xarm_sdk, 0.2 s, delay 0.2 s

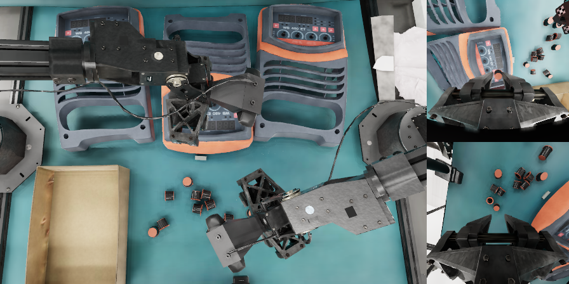R -150 -110 77, -4 10 -99, 89 46 1, 35. L 40 10 127, -2 -10 -99, -98 17 0, 20. Camera -128 -12 675, 20 -2 -98, -2 -100 1
right.set_servo_cartesian([-149.8, -110.0, 76.8, 179.5, -6.1, 117.4])
right.set_gripper_position(469)
left.set_servo_cartesian([40.0, 9.7, 127.4, 179.9, -6.1, -100.0])
left.set_gripper_position(271)

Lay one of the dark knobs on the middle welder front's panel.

right.set_servo_cartesian([-155.5, -105.4, 68.6, 179.5, -7.1, 118.0])
right.set_gripper_position(472)
left.set_servo_cartesian([42.3, 9.3, 128.4, 179.8, -6.4, -100.1])
left.set_gripper_position(85)
